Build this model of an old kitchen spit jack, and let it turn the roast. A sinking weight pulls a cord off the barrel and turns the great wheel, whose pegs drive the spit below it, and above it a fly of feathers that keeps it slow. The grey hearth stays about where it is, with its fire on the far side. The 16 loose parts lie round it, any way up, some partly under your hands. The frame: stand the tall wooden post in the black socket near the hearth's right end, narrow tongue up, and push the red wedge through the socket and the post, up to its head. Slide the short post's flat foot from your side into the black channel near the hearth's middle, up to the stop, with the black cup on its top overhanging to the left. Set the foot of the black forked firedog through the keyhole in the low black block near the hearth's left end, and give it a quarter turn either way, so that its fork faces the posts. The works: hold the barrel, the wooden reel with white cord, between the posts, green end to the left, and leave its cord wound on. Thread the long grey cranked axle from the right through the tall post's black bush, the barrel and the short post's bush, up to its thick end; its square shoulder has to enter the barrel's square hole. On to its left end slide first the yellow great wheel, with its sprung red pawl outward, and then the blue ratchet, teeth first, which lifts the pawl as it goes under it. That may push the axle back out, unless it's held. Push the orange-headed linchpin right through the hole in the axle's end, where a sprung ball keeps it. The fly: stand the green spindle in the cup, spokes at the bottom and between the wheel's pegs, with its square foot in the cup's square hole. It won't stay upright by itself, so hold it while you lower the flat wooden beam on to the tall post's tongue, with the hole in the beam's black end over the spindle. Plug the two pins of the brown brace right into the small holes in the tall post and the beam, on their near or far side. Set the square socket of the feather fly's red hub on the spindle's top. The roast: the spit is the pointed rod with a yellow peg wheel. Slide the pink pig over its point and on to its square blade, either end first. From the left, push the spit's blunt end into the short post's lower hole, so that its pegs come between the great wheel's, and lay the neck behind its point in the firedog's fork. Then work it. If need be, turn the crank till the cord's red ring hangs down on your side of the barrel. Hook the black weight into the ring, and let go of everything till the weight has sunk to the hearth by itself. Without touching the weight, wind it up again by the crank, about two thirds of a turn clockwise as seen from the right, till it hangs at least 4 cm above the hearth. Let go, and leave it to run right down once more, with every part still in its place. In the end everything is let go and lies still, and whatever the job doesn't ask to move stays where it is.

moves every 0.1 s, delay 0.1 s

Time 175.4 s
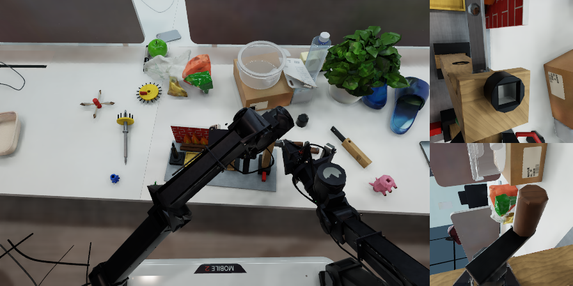C561 R539674344463522590498597476022 L509676348488588547509454588021

R496499500
R500500500500500500490
hold
hold
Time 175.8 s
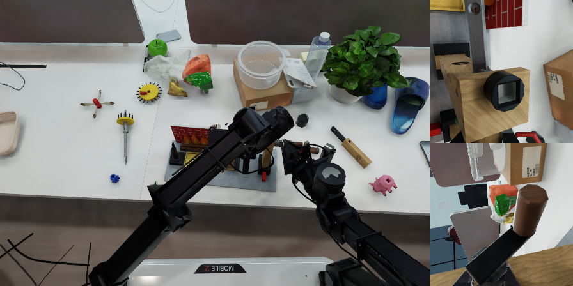C561 R539674344463522590498597476022 L509676348488588547509454588021

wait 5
R499499500499500500490
R498499500498499500490
R498500500496499501490
R497500500495498501490
R497500499498498501490
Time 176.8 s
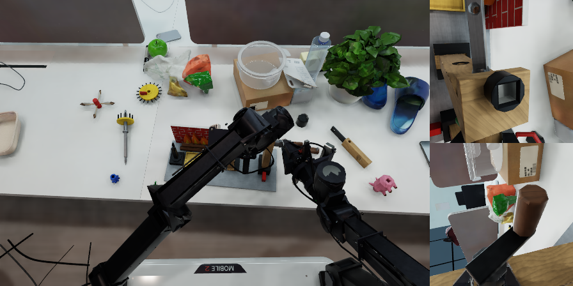C561 R539674344463525589498596473022 L509676348488588547509454588021

R497499498502499500490
R497498498505499500490
R497497499507499500490
R497497500507499500490 L498500501
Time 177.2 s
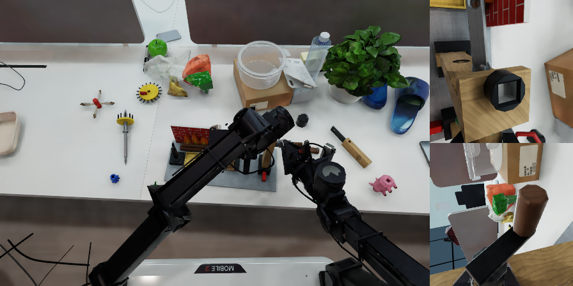C561 R538674344463523590497597474022 L510676347489588546509454589021

R497496501506499499490 L497500501
R497497501504499500490 L498500501
R497498501
R497498500500499500490
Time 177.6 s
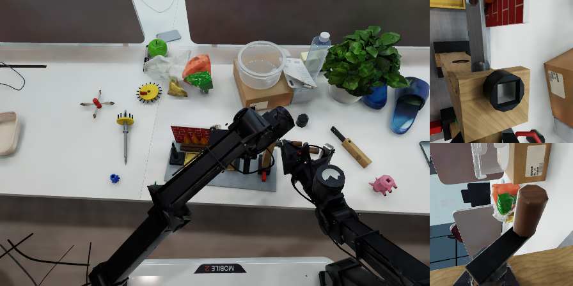C561 R538674344462519591498598479022 L510676347489588547509454588021

R498499500497499500490
R498499499496499500490
R498499499
R498499499
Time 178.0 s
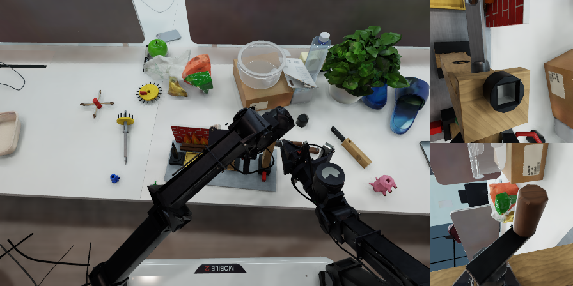C561 R538674344462522590498597476022 L510676347489588547509454588021

R497499499
R497499499
R497499500
R500500500500500500490
